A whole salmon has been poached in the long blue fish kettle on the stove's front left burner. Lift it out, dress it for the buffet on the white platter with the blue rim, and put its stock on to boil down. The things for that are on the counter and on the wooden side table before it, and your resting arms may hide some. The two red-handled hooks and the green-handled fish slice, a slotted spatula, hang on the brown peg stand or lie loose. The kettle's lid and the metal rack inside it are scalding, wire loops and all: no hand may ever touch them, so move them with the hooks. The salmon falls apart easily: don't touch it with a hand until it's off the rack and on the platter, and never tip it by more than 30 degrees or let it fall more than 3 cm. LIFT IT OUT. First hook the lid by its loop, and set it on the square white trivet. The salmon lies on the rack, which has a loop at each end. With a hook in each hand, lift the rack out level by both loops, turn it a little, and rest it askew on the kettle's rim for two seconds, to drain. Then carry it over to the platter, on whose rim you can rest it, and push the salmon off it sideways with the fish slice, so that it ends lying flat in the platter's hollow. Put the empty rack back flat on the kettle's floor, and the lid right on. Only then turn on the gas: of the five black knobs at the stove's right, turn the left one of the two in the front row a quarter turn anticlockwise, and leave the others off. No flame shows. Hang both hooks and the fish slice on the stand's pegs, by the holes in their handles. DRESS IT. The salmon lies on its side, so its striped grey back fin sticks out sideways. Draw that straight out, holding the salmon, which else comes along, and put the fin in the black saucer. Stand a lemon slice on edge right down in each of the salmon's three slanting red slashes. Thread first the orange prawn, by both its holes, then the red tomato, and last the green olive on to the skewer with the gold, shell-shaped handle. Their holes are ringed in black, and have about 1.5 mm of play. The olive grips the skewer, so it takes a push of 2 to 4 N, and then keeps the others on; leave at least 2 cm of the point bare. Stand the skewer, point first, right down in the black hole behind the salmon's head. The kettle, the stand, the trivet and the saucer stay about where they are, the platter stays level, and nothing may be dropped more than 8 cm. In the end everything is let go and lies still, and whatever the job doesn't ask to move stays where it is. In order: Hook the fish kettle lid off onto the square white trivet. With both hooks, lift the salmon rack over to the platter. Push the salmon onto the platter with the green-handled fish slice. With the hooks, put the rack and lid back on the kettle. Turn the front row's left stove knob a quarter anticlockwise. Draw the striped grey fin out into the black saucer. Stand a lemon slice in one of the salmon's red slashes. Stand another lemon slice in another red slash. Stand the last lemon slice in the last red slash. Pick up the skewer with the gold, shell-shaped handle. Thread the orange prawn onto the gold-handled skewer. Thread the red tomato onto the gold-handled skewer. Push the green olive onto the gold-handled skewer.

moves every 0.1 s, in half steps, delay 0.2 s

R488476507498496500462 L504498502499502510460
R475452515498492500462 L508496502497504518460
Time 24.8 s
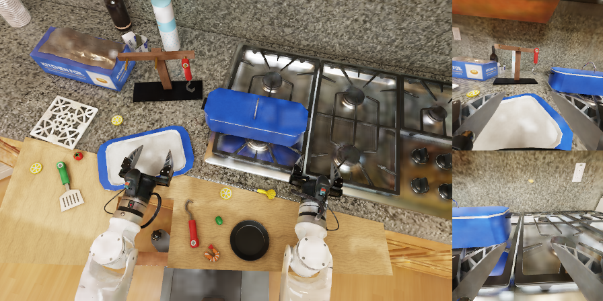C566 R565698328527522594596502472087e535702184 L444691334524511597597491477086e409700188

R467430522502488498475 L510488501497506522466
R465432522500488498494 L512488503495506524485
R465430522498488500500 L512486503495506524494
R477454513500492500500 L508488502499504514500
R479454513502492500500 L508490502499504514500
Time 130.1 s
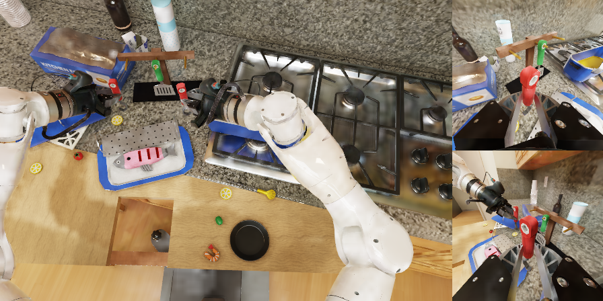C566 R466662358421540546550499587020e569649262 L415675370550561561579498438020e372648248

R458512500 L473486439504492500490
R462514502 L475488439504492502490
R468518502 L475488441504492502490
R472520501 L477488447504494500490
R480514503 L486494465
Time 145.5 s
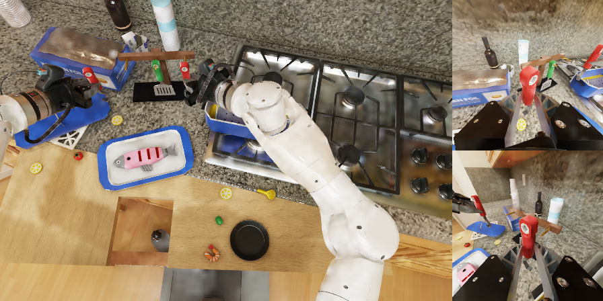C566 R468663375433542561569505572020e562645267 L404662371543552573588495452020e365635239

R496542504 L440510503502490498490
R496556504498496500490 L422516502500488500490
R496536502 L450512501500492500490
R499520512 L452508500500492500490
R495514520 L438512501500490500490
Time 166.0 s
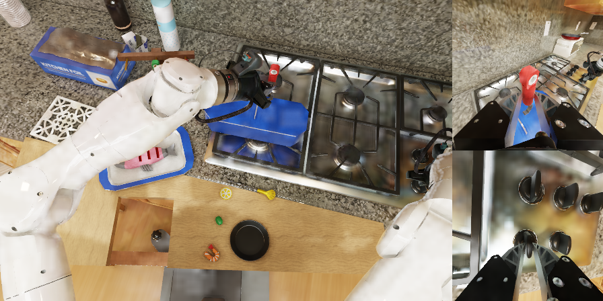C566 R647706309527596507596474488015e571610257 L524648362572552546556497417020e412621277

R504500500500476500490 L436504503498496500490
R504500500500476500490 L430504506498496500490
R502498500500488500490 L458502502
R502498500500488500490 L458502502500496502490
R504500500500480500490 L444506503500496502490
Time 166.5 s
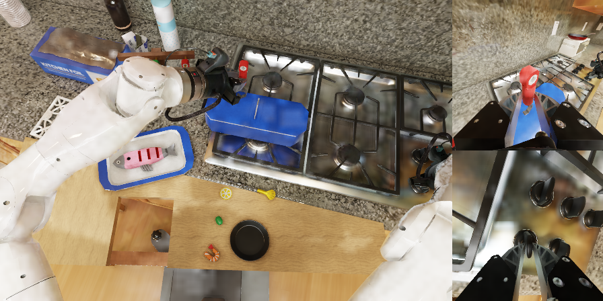C566 R647706309525596512596474507015e571608256 L508648364570553549560496420020e401622273

R504500500500476500490 L424506510498494500490
R504498500502478500490 L430508506498496500490
R504498500502478500490 L430510508500496500490
R504500500500478498490 L430512508500494500490
R504498500500478498490 L432514508
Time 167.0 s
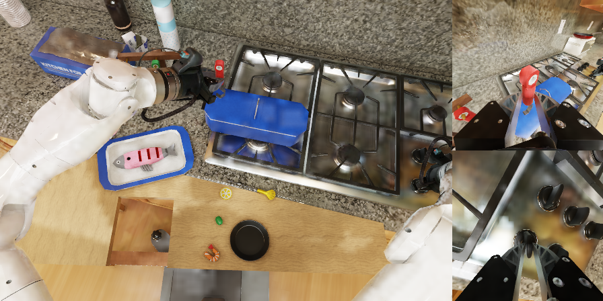C566 R647706309522596517593475525015e572607254 L491650366567554551563495423020e391623268

R504498500500476500490e515498485 L434518505498496500490
R504500500500478500490e517500483 L434520507498494500490
R504498500500478500490 L434524507498494500490
R504498500500476500490 L434526507
R506498500500478500490 L438526507500496500490
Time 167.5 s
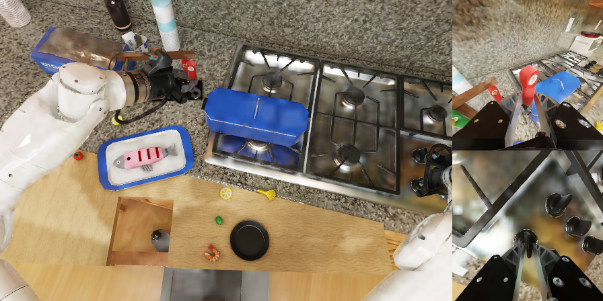C566 R647706310518596521586474545015e575607252 L473654368564554554567495426020e383625263

R506498500500478500490 L436528509500494500490
R506498500500476498490 L436532507498496500490
R506498500500478498490 L440530507
R506498502500478498490 L436528509498494500490
R506498502500478500490 L434530509498494500490
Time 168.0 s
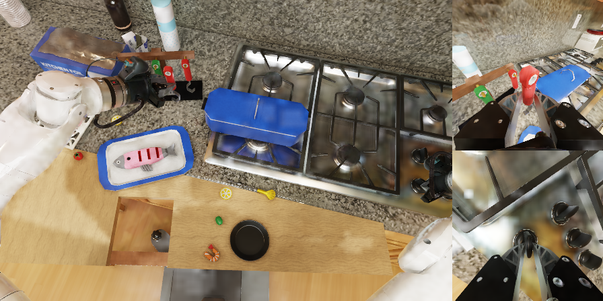C566 R648706310513596524575475561015e577608251 L459660370563555555569494428020e378627258

R506498502500480500490 L438530507
R506498502502478498490 L438532509500494500490
R506498502502476498490 L434532509500494500490
R506498502500478498490 L438532507
R506498502500478498490 L436530509498494500490
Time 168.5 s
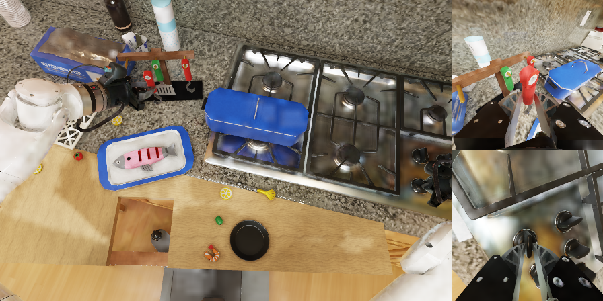C566 R648706310507596527559474577015e579611249 L442668372560555558572494431020e374630254

R506498502500478500490 L432532510498494500490
R506498502500480500490 L436530507e494520492
R506498502500474498490 L447526523500496500490e504518508
R506498502500468498490 L460518538
R506498504500472498490 L478508537
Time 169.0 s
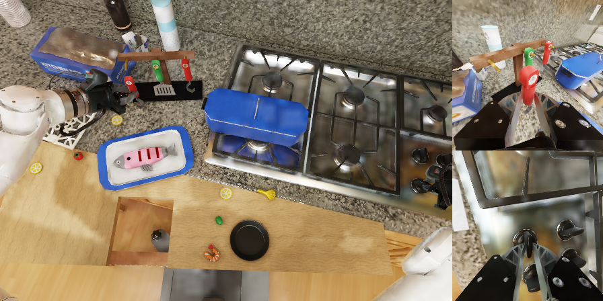C566 R648706310501596528541475588015e582616248 L427676374558556559574494433020e373632252

R506498502500478498490 L486506531
R506498502502490498522 L495502518
R506498502502500500522 L496502506
R502500500500502502516e508508494 L496502500
hold
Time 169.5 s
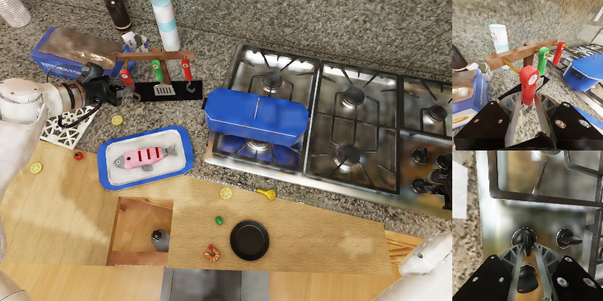C566 R649706311497596528523474594027e585624247 L423677381558556560574493434020e377633258

hold
hold
hold
hold
hold
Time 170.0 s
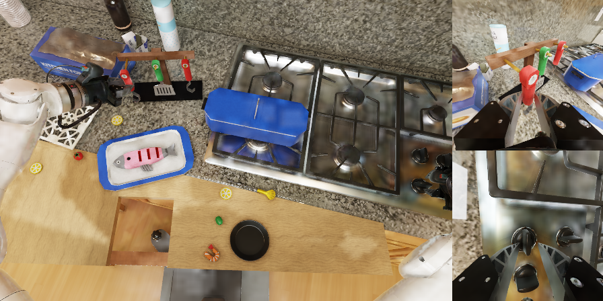C566 R649706311496596528524474594036e586625247 L423677381558556560575493434020e377633258

R502480492
R501466488
R500464492
R498482494
R500484494
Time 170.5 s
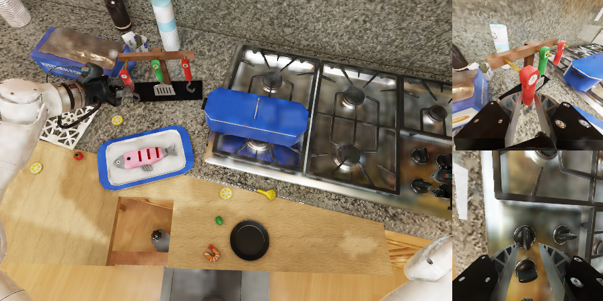C566 R649701309497596528524474593036e586621246 L423677381558556560575493434020e377633258

R500482494
R500482496
R500486494
R500486496
R500486496
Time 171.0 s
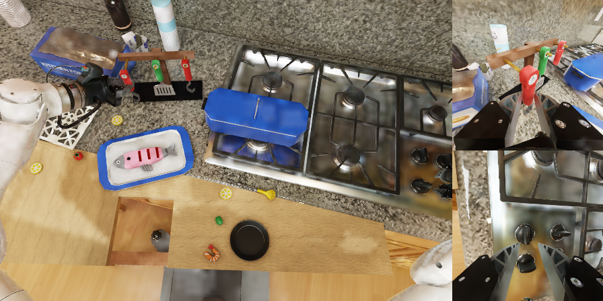C566 R649697308496596528524474593036e586618244 L423677381558556560575493434020e377633258

R500484498e505488486
R500490498e505490488
R494494504
hold
hold
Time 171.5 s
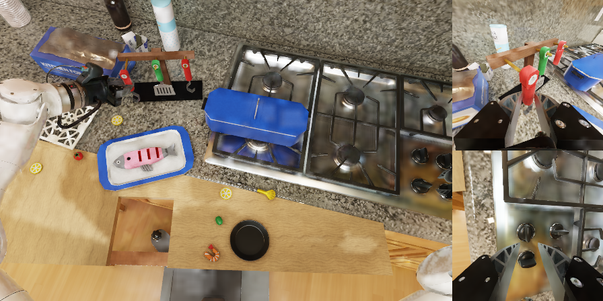C566 R650694307496596528524474594036e586616243 L423677381558556560575493434020e377633258

hold
hold
L498502506498498502490
L499504512498496502490
L499500514
L499498512
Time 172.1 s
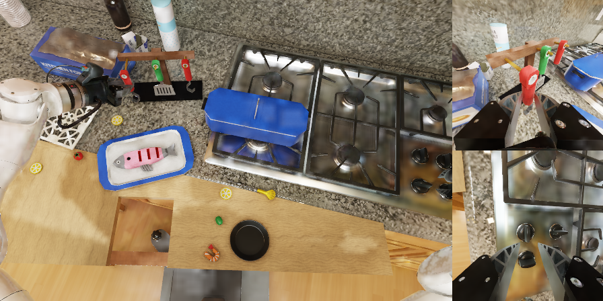C566 R649694307496596528524474594036e586616243 L423678382557556560575493434020e378633258

L499498510
L500500508
L498500508
L500500508
L501500512
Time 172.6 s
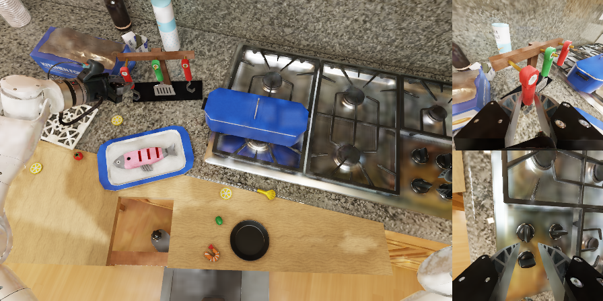C566 R649694307496596528524474594036e586615243 L423678384557557560576493435020e380633260

L499502514
L497502516
L497502516
L499502514
L497502514
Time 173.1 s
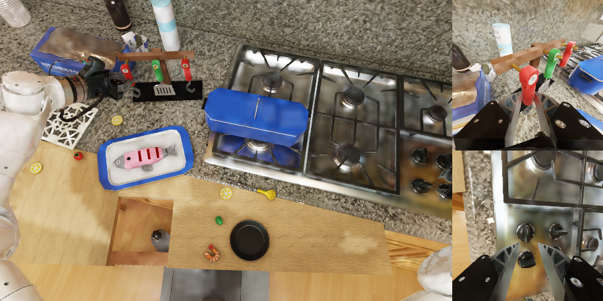C566 R649694307496596528524474594036e586615243 L423678387557557560576493435020e383633263

L497500516
L497500514
L496500508
hold
hold
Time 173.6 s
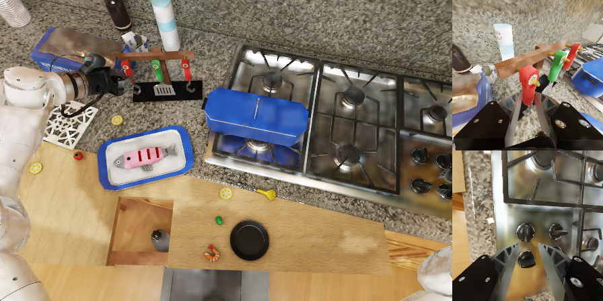C566 R649694307496596528524474594036e586615243 L422678390557557560576493435020e387633266

hold
R472496501500502500500 L500500502500500500529
R442492503498506502500 L500500502500500500529
R450496501 L500502500500500500520
R454502494498504504500
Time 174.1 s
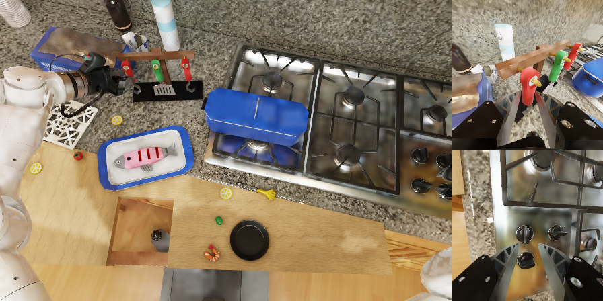C566 R646693308497596528525473593036e584610242 L422678390556557560576493435036e387633267

R442496499498506504500
R424492502498506506500
R446498497498504504500e485462479
R444498497498504504500e487464477 L492498492
R432498504500506504500 L485496485
